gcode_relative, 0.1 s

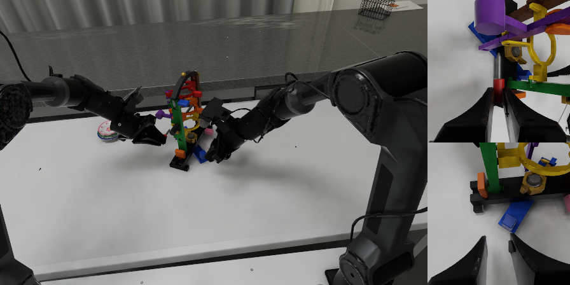R 334 -54 54, 21 56 -80, 88 -46 -9, 22. L 388 79 68, 9 -69 -72, -34 -70 63, 11. Camera -172 -31 582, 72 -4 -70, -9 -99 -4

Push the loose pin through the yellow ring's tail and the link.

T1 G91 G1 X0.0 Y0.0 Z0.0 A0.1 B0.1 C0.1 S22.0
T2 G91 G1 X-0.1 Y0.2 Z-0.4 A0.0 B-0.2 C0.0 S0.0
